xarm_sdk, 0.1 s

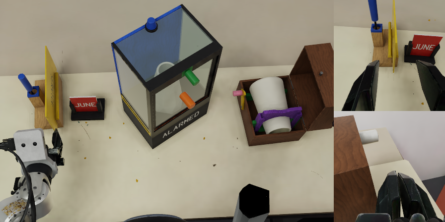R 339 -430 147, 93 -26 -25, -27 -96 0, 1. L 313 226 129, 91 8 -41, 9 -100 1, 40. Camera -9 2 875, 44 -4 -90, -5 -100 1
right.set_servo_cartesian([338.7, -430.0, 147.5, -179.4, -75.7, -16.4])
right.set_gripper_position(15)
left.set_servo_cartesian([313.4, 225.9, 129.3, 179.2, -65.9, 6.0])
left.set_gripper_position(418)

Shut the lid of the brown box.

right.set_servo_cartesian([340.3, -418.7, 153.9, -179.8, -75.0, -13.4])
right.set_gripper_position(8)
left.set_servo_cartesian([313.6, 226.1, 129.3, 179.4, -66.0, 5.9])
left.set_gripper_position(420)
